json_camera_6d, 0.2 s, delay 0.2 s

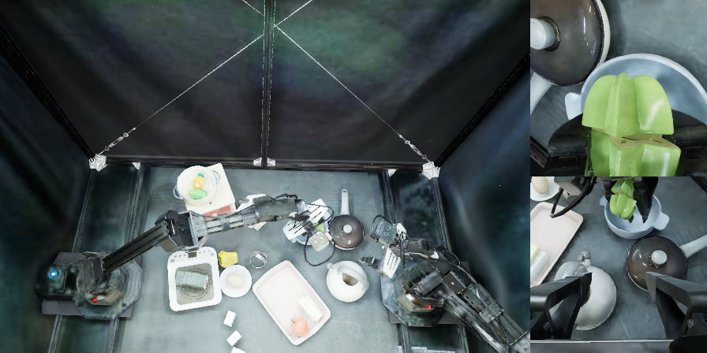R 288 211 1139, -67 6 74, 44 -77 46, 59. L 158 159 1263, 41 37 84, -77 63 10, 25. Camera 1247, 2 -44 -90
{"right": {"position": [0.288, 0.211, 1.139], "rotation": [-0.605, -0.629, -0.488, 0.436, -0.775, 0.458], "gripper": 0.059}, "left": {"position": [0.158, 0.159, 1.263], "rotation": [0.491, 0.683, -0.540, -0.769, 0.632, 0.100], "gripper": 0.025}}

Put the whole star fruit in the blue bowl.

{"right": {"position": [0.288, 0.211, 1.139], "rotation": [-0.604, -0.629, -0.488, 0.436, -0.774, 0.459], "gripper": 0.059}, "left": {"position": [0.157, 0.162, 1.268], "rotation": [0.487, 0.688, -0.538, -0.775, 0.624, 0.096], "gripper": 0.000}}
